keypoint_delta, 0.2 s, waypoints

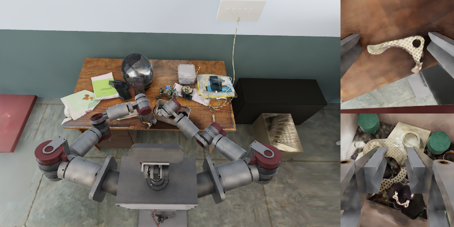R -12 1183 689, 1 85 53, 100 0 -3, 22. L -146 1227 623, 2 100 7, 92 1 -40, 72. Camera 1234, 1 87 50, 100 -2 0

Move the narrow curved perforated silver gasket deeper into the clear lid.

R501501499503499501494500502 L500504500506500496498502500
